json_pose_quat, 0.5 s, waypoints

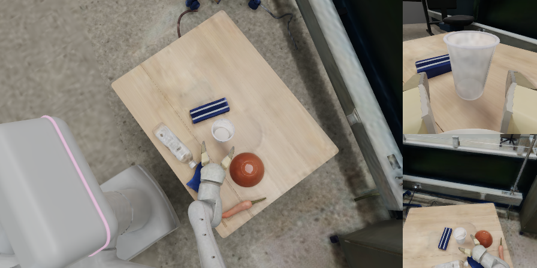R 455 6 78, 71 68 -18, 70 -72 3, 95. Camera 294 -117 1394, 10 15 -98, 84 -55 0
{"arm": {"position": [0.455, 0.006, 0.078], "rotation": [0.231, -0.707, -0.296, -0.599], "gripper": 0.095}}

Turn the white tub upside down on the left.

{"arm": {"position": [0.499, 0.048, 0.059], "rotation": [0.239, -0.716, -0.288, -0.590], "gripper": 0.096}}
